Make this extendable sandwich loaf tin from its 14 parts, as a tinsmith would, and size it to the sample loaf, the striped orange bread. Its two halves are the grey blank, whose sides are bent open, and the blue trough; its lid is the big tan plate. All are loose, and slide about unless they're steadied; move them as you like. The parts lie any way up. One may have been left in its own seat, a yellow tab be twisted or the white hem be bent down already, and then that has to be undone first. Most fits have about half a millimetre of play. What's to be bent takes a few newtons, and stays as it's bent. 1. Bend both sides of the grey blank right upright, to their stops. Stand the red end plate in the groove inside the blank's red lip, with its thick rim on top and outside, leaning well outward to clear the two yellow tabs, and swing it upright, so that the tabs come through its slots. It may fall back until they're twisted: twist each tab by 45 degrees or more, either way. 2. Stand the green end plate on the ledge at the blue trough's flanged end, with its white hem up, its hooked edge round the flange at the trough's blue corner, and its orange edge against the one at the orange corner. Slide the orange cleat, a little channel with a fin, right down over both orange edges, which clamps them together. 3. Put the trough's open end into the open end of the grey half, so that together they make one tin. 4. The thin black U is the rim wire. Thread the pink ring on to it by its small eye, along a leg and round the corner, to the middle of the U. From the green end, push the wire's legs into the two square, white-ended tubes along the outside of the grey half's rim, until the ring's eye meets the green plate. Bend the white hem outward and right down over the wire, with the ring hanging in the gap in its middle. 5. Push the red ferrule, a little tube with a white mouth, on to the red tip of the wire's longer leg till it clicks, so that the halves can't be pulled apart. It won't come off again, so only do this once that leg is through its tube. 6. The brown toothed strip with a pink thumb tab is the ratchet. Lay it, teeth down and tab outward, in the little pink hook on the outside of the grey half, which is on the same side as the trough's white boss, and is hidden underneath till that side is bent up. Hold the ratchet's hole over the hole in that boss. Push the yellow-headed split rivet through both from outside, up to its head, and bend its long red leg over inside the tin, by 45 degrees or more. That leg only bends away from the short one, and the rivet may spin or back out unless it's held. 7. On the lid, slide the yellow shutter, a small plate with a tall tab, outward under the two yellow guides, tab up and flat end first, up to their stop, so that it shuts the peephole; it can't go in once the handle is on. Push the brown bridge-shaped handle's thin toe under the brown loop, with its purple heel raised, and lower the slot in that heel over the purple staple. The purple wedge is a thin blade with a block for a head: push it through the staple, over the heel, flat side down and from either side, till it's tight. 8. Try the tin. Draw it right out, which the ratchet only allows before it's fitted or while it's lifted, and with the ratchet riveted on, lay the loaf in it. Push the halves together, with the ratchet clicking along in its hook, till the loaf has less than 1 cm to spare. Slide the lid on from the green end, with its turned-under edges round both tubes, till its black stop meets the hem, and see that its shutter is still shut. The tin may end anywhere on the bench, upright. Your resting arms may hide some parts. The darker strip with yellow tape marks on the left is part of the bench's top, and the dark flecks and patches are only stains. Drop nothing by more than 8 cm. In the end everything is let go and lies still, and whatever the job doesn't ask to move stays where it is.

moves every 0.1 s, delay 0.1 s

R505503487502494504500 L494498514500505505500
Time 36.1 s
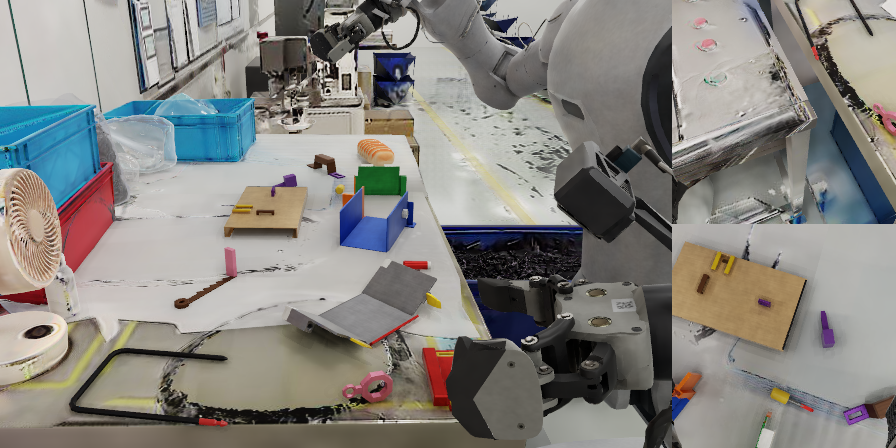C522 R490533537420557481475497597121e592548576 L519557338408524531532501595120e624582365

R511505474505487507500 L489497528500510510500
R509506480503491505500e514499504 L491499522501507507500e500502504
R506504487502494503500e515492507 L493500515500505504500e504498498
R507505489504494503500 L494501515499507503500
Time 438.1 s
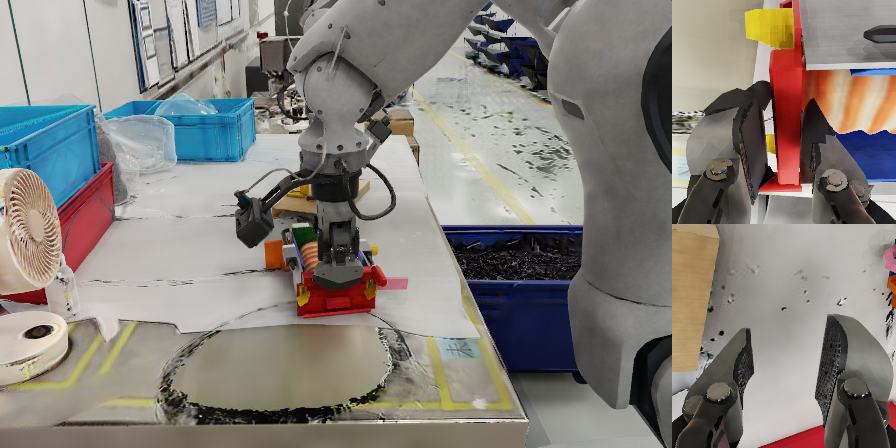C522 R492579491496594467500467406036e556485547 L501589417502600501480499598014e551478375

R500499540509508500500 L505484502500503501490
R499499539509508500500 L503482502500503501490
R500500539509508498500 L505484503501504502490
R501500540510508497500 L510487504501505502490
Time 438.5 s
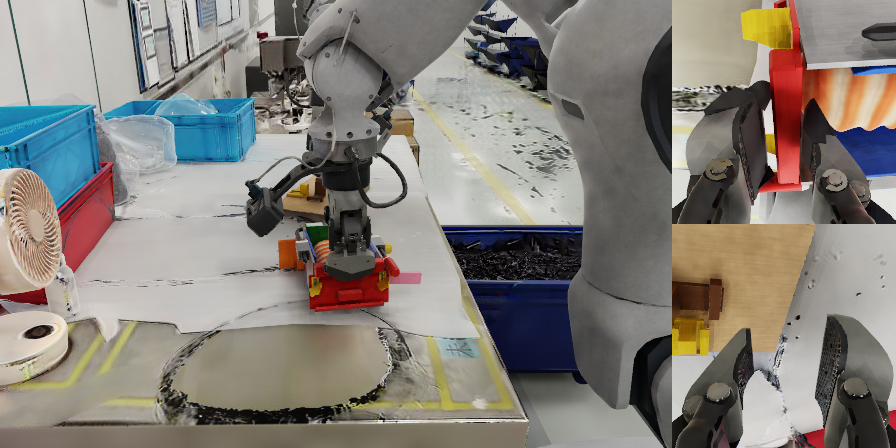C522 R494579505495598479490478403036e560482549 L505585417503600500485500599014e553475374

R500500539510508497500 L512488505501505501490
R500499536509507496500 L508493505501505502490
R499499533507506496500 L506498505501504502490
R498499528506505497500 L505501504501504502490
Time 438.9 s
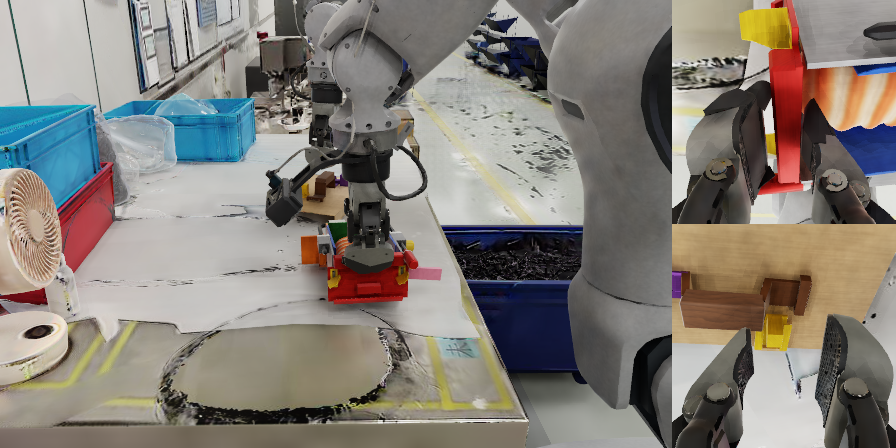C522 R494579518499600490479490403036e561480549 L511584418504600500491500600014e555473373

R499500524506504497500 L502500504501503502490
R500500519505503497500 L501500503
R499500512503511499500 L501502503500502501490
R499501506501518500500 L501504502
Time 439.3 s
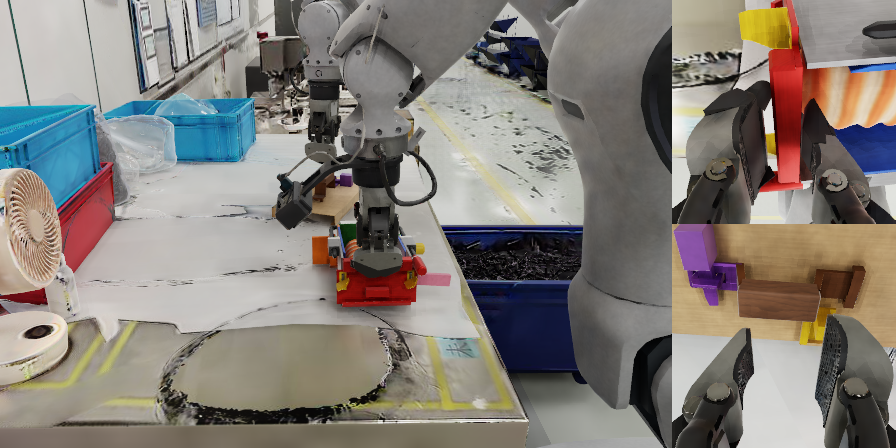C522 R494579525502600496470496405036e560480548 L513586418503600501494500600014e555473372

R500501503500517500500 L500504502
R500501502500514499500 L500503502501502501490
R500501502500513499500 L500503502
R499501502501513500500 L501504502
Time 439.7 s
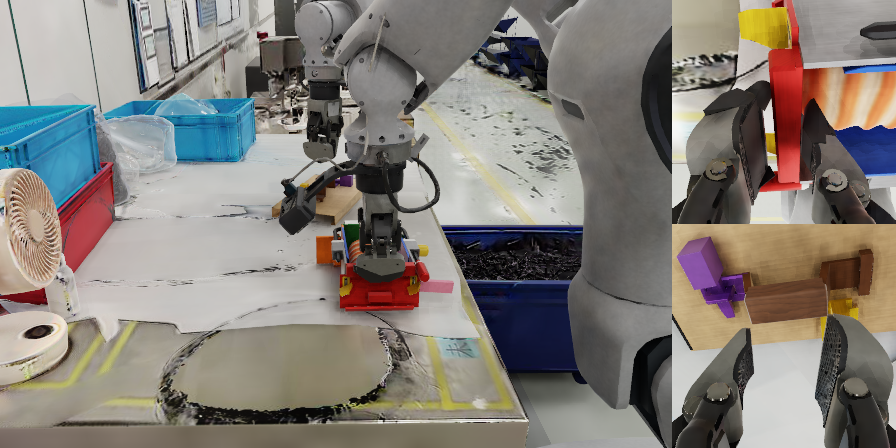C522 R495579525502600495450497414036e560480548 L514588419503600501496499600014e555474372

R499500502501513500500e500493491 L500504501
R499500501500510500500e499489486 L500504501
R498500506502527500500 L500502501
R499500505502548500500
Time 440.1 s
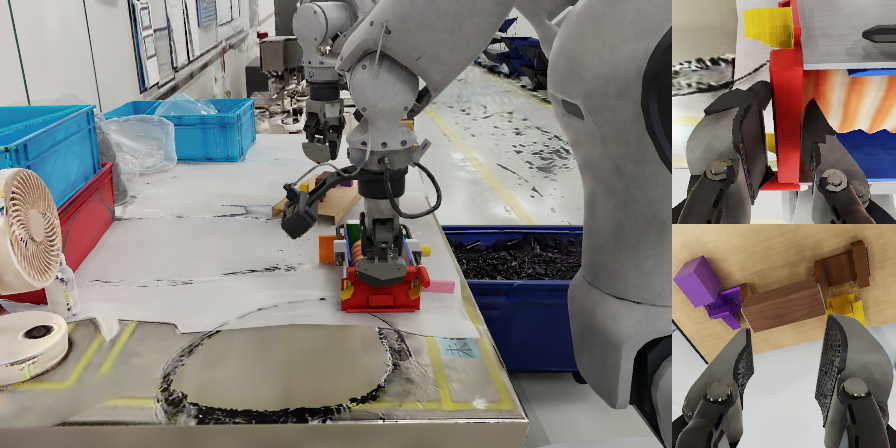C522 R494579525500600495428497431036e560478545 L514589419503600501496499600014e554474372

R501500502500554499500e498479465
R502500506502561498500e495469436
R499498509504571498500e493469418
R498497512505580498500e493475409
